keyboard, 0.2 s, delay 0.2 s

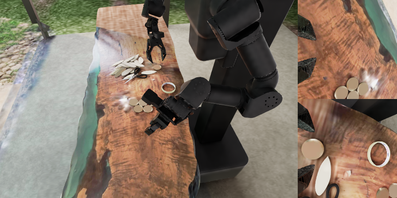R 59 873 1106, 17 90 -40, -92 0 -38, 71. L 1 804 535, -42 88 24, 50 0 86, 40. Camera 917, 0 75 66, 100 0 0

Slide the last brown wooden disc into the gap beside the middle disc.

R> f12 s1 x7 L> x1
